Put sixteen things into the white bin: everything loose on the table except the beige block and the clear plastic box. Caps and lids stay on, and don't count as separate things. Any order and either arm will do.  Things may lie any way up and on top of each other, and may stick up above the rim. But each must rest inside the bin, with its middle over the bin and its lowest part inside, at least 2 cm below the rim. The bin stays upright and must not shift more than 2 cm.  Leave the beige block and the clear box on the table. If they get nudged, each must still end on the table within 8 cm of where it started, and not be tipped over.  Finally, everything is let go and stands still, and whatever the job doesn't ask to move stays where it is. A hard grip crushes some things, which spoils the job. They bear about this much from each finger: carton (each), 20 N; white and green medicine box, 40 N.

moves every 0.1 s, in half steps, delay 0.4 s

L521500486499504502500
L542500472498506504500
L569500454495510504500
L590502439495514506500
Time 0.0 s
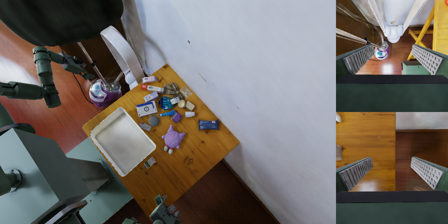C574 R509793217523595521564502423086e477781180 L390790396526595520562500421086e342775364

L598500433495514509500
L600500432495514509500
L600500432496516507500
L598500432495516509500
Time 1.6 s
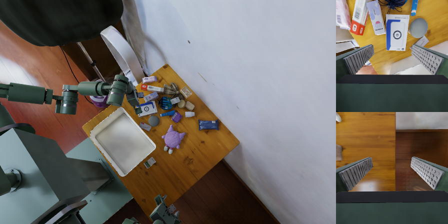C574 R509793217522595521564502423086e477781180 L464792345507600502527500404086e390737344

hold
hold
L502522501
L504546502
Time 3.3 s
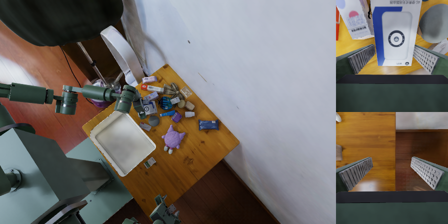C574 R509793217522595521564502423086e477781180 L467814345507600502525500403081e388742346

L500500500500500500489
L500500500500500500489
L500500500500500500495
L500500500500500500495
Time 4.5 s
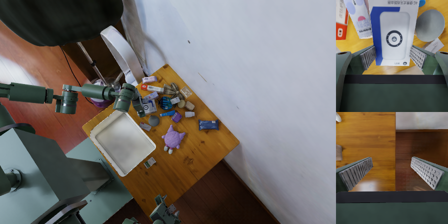C574 R509793217522595521564502423086e477781180 L466808345506600502525500403067e388740346

hold
hold
hold
L498476499
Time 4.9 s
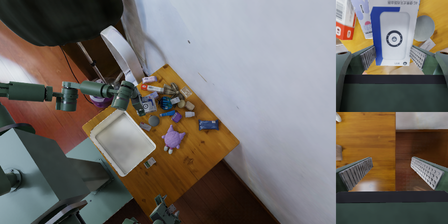C574 R509793217522595521564502423086e477781180 L466803345507600502525500403067e389737349

L496452498500504500500
L486422488500518500500
L473398479500528500500
L452414466499548497500
L435434455499566497500
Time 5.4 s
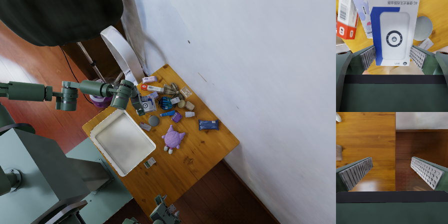C574 R509793217522595521564502423086e477781180 L466798344506600502524500403067e390735349

L428462452501568498500
L426482451501570498500
L426512451500570500500
L426538451500568500500
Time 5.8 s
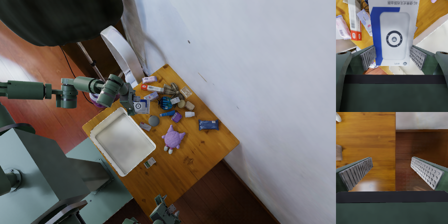C574 R509793217522595521564502423086e477781180 L457781338507600499493500400067e389734351

L444576464498550499500
L465606477498532499500
L479600489501516503500
L491588500
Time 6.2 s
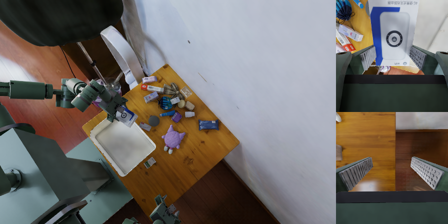C574 R509793217522595521564502423086e477781180 L438780326506600496436500423067e384744354

L496568503e470548480
L497550501e477544470
L498538495
L498530499
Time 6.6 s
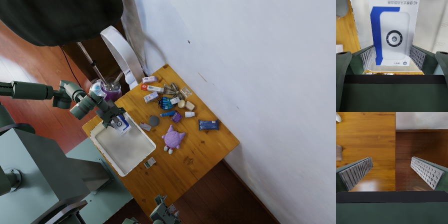C574 R509793217522595521564502423086e477781180 L434802323505600494426500433067e376756356

L497514501500502500518
L498502499500502500518e495516475
L500500500500500500515e498514474
L500502496498498499506
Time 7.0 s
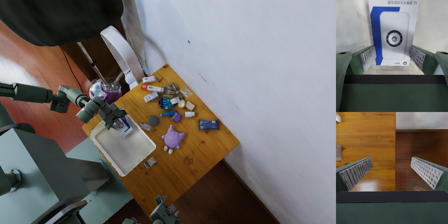C574 R509793217522595521564502423086e477781180 L434811323505600494426500433067e372762353

hold
hold
hold
hold
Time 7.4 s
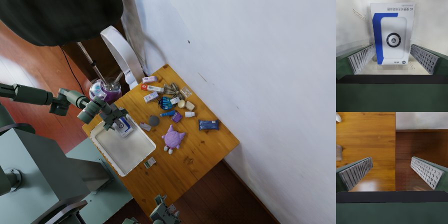C574 R509793217522595521564502423086e477781180 L434811323505600494425500433082e371764350

L500472500
L500444500
L513412509498490499500
L524388519498482499500
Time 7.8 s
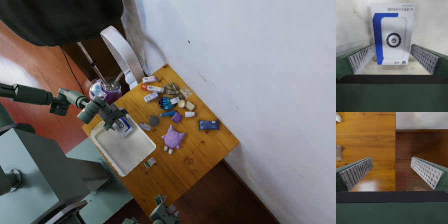C574 R509793217522595521564502423086e477781180 L434811323505600494426500433083e371763350

L551406545498458495489e546444485
L575430568497436494489e537446494
L582468576497430494479
L587496581497426492488
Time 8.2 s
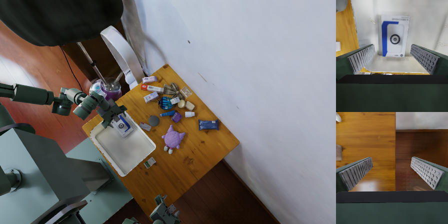C574 R509793217522595521564502423086e477781180 L435796324505600494429499429083e377757349

L585510584499424493482
L585516584499424493489
L581526582501426494493
L579534579503428495500
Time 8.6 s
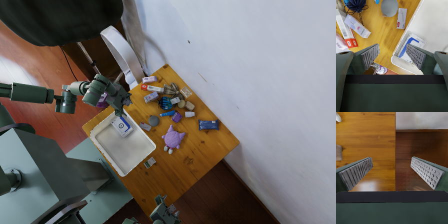C574 R509793217523595521564502423086e477781180 L452785340513599496471500404062e385746349

L552538552502454496500e512466506
L525540526501478498500e502488510
L508524515501490498500
L500504504
